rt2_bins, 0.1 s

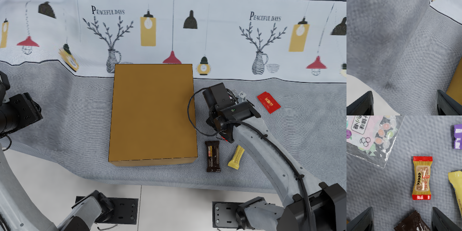R 280 -156 90, 25 -18 -95, -65 -76 -3, 55. L 232 384 284, 43 20 -88, 49 -87 4, 60. Camera 52 8 806, 34 1 -94, 4 -100 0

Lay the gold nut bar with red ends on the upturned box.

0 127 127 127 127 127 129 126 128 128 128 128 128 128 98
